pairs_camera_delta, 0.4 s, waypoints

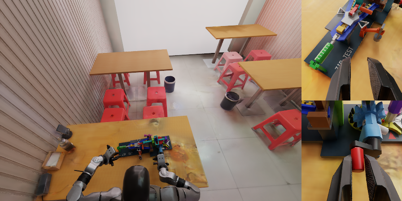R 64 432 984, -11 -28 95, 99 -13 7, 13. L -221 380 906, 64 4 76, 62 57 -55, 19. Camera 1085, -3 -67 -74

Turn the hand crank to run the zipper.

R: position x=+12 y=-11 z=-7 rotation rx=+0.5 ry=+1.0 rz=+0.1 grip=-13 | L: position x=+0 y=+0 z=+0
